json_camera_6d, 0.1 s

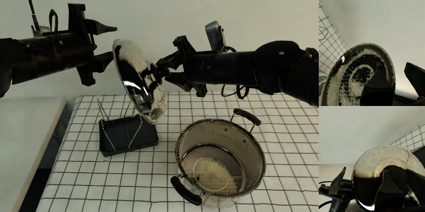R 17 -84 441, -73 -12 67, 43 68 60, 36. L -103 -136 404, 54 -40 74, 5 -86 -51, 46. Camera 579, -5 -68 -73
{"right": {"position": [0.017, -0.084, 0.441], "rotation": [0.522, -0.728, 0.444, 0.434, 0.675, 0.597], "gripper": 0.036}, "left": {"position": [-0.103, -0.136, 0.404], "rotation": [-0.842, -0.306, 0.444, 0.047, -0.862, -0.505], "gripper": 0.046}}

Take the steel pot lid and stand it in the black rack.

{"right": {"position": [0.017, -0.084, 0.441], "rotation": [0.522, -0.728, 0.444, 0.434, 0.675, 0.596], "gripper": 0.000}, "left": {"position": [-0.097, -0.138, 0.409], "rotation": [-0.845, -0.306, 0.439, 0.048, -0.861, -0.507], "gripper": 0.045}}
